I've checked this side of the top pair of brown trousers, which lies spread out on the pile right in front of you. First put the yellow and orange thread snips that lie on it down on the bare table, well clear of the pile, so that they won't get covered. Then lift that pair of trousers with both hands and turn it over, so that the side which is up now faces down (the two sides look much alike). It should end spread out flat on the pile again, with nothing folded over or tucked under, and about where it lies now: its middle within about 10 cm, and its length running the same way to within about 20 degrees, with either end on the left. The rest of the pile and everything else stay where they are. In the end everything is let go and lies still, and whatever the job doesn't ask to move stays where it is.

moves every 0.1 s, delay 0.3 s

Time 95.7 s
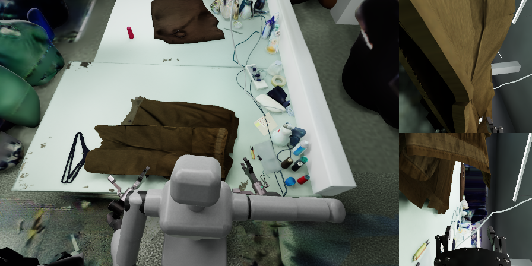C561 R569786368463506593499400506070e630713289 L431801359553504585510400499070e428757243

L494503475498487498500
L492501462497482500500
L491500459497480504500e534461468
L495500471502486525500e521464475
L501502484505495544500
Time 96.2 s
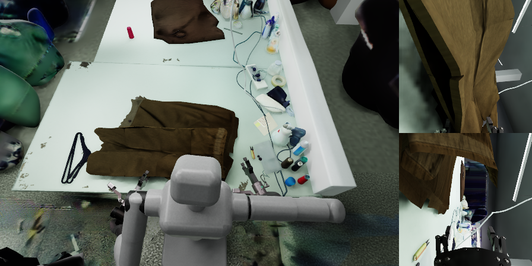C561 R569786368463506593499400506070e630713289 L429804353542505590508400502070e433753239

L501496493508499551500
L500497494509498550500
L500497495509497550500e512487494
L500498496509497551500e509489496
L503498495508500551500
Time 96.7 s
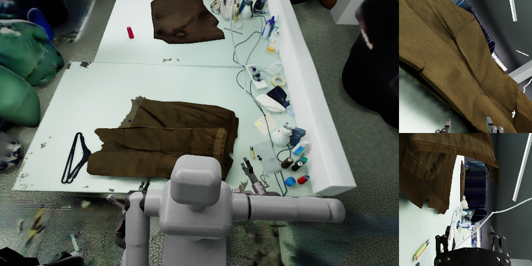C561 R569786368463506593499400506070e630713289 L427804342521515597566425498070e446741230

L501499496508500550500
L497500498506502550500e506501501
L499500499504505551500e499500500
L500499500504507552500
L500499500504507555500
